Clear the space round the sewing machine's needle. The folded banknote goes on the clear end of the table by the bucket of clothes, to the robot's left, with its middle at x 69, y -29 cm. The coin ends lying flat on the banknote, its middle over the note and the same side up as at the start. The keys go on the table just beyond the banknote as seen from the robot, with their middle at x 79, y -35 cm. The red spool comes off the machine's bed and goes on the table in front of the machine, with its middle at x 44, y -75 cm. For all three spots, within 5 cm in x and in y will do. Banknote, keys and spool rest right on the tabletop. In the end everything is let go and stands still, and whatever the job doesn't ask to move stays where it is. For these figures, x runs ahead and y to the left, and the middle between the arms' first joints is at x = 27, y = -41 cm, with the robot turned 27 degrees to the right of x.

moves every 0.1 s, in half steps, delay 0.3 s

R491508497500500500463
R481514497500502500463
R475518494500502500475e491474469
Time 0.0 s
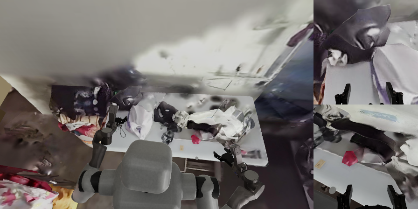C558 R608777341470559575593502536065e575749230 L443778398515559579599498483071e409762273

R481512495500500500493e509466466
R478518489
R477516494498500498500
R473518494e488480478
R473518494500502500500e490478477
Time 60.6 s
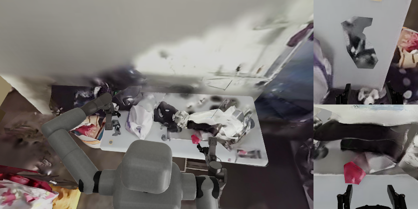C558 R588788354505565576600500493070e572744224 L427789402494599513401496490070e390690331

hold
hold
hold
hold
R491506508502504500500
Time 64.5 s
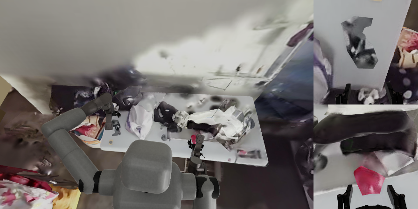C558 R577800363521561576596500473070e567753232 L427789402494599513401496490070e390690331

R501508506e513502506
R501506504e515500506
R501508504
R500508502
R500508502
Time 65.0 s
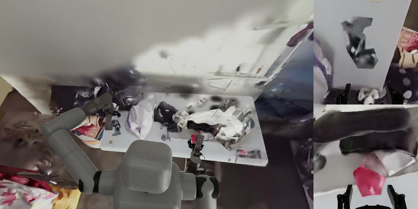C558 R578801364521561576596500473070e568754233 L427789402494599513401496490070e390690331

R500508502
R500508502
R500506500
R498506500
R498506500
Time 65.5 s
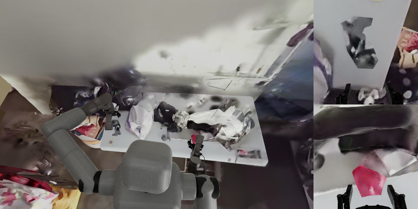C558 R578803364521561576596500473070e569754234 L427789402494599513401496490070e390690331

R500508500
R500506502
R500506502
R498504502
R498504500
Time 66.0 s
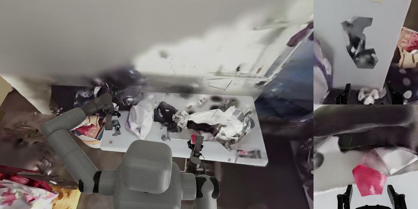C558 R578805364521561576596500473070e569754234 L427789402494599513401496490070e390690331

R500506500
R500508500
R500508498
R500500500
hold
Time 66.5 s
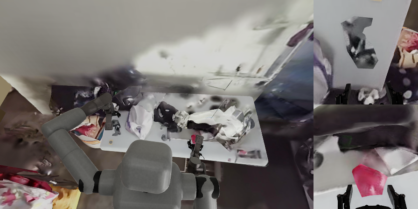C558 R578805364521561577596500473070e569754234 L427789402494599513401496490070e390690331

R500498500
hold
hold
hold
R502500502502500500493
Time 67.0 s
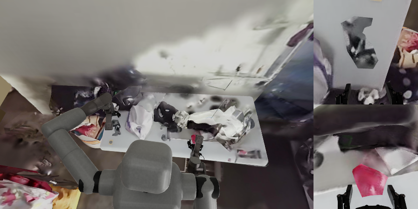C558 R578805364521561576596500474070e569754234 L427789402494599513401496490070e390690331

R502502502502500500493
R502504500500500500460
R502502498500500500460
R502502498500500500460
R502502498500500500460
R502502498500500500460
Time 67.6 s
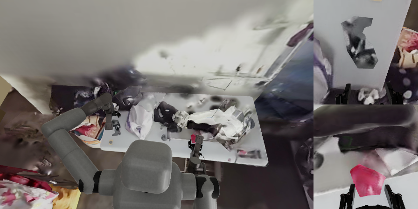C558 R578805364521561577596500473059e569754234 L427789402494599513401496490070e390690331

hold
hold
hold
hold
R500494500
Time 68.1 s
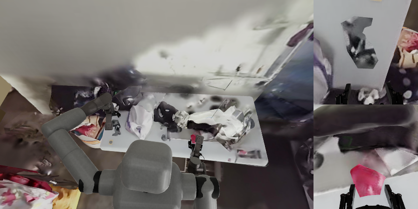C558 R578805364521560577596500474059e569754234 L427789402494599513401496490070e390690331

R500486500
R500472500
R500462502
R500474502
R500488502
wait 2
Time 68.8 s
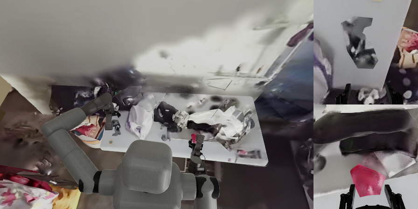C558 R578800364521561577596500474059e569753233 L427789402494599513401496490070e390690331

hold
R491496493500498500490
R481498485500496500490
R474500480500494500490
R479500485
R479498485500494500490
R477496484500492500490
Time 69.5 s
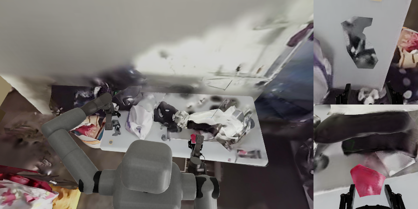C558 R576800362520561577597500475059e569752231 L427789402494599513401496490070e390690331

R473498482500492500490
R473496482500492500490
R472496480500492500490
R474496480500492500490
R479500485500494500490
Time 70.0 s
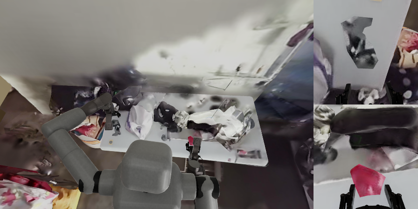C558 R571799358516561578598500480059e571748227 L427789402494599513401496490070e390690331

R482502487500494500490
R477502486500494500490
R477502484500494500490
R477504486500494502490
R482504487500494500490
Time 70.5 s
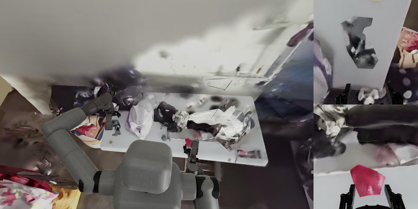C558 R566799354512561579599499485059e572744224 L427789402494599513401496490070e390690331

R482502489
R484502488500496500490
R486500490500496502490
R487502492
R487500496500496500490
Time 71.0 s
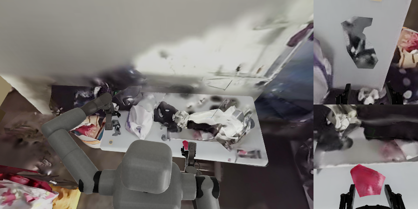C558 R562800351509561579599499489059e573742222 L427789402494599513401496490070e390690331

R491504497
R493506497
R493510497
R495510497
R496510499
